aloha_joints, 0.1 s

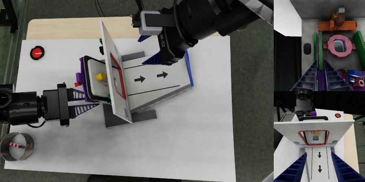R joints -84 -68 97 -78 24 -59 -14, 382 -135 275, -15 74 -65, 98 20 0, 61. L joints -3 35 -26 -99 96 49 -4, 273 17 157, 17 -87 -46, 98 20 0, 20. Camera 155 -203 856, 21 13 -97, 3 -99 -13
[-0.056, 0.615, -0.452, -1.726, 1.682, 0.854, -0.078, 0.20, -1.471, -1.188, 1.689, -1.366, 0.427, -1.030, -0.238, 0.59]

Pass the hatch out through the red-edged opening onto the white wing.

[-0.067, 0.600, -0.463, -1.716, 1.668, 0.844, -0.082, 0.20, -1.471, -1.188, 1.689, -1.366, 0.427, -1.030, -0.238, 0.58]
